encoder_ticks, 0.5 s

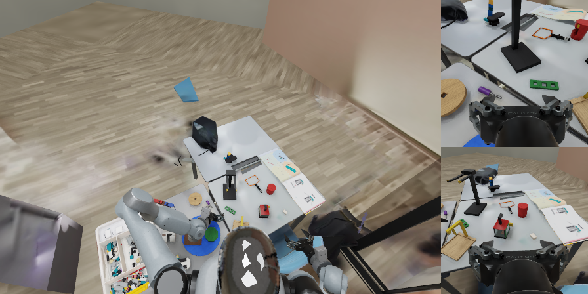R joints -107 81 73 135 13 -33 -47, 300 -319 180, 79 24 -57, 28 -96 -1, 101. L joints 150 50 -66 -114 -101 -20 -39, 454 97 40, 64 -31 -71, -41 -91 3, 100. Camera -56 63 1292, 64 2 -77, 5 -100 1
829,2971,2881,3589,2195,1674,1509,101,3754,2619,1295,750,897,1820,1600,100

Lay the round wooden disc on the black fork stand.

829,2971,2881,3589,2195,1674,1509,101,3637,2566,1279,789,715,2032,1692,101
